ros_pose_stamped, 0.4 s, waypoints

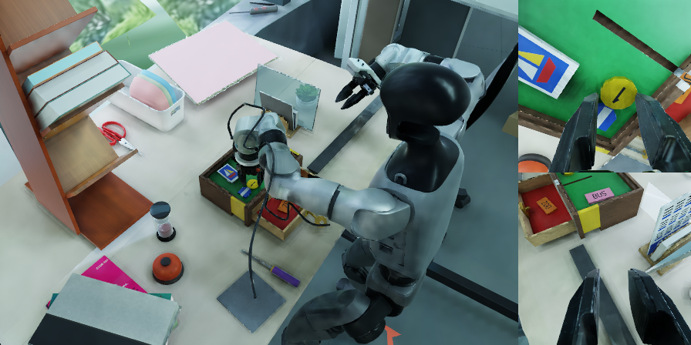R 272 -233 148, 40 71 -58, 87 -50 -1, 24. L 336 68 78, -2 -3 -100, -89 -46 4, 29. Camera -129 679 1012, 38 -52 -76, -81 -59 0
right_pose: {position: {x: 0.2725, y: -0.2329, z: 0.1484}, orientation: {x: -0.769, y: -0.443, z: -0.396, w: 0.235}}
right_gripper: {position: 0.0237}
left_pose: {position: {x: 0.3361, y: 0.0677, z: 0.0777}, orientation: {x: 0.855, y: -0.518, z: -0.001, w: 0.021}}
left_gripper: {position: 0.0292}

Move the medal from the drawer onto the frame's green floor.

right_pose: {position: {x: 0.2787, y: -0.2160, z: 0.1434}, orientation: {x: -0.774, y: -0.466, z: -0.370, w: 0.217}}
right_gripper: {position: 0.0639}
left_pose: {position: {x: 0.3387, y: 0.0691, z: 0.0765}, orientation: {x: 0.852, y: -0.524, z: 0.003, w: 0.005}}
left_gripper: {position: 0.0442}
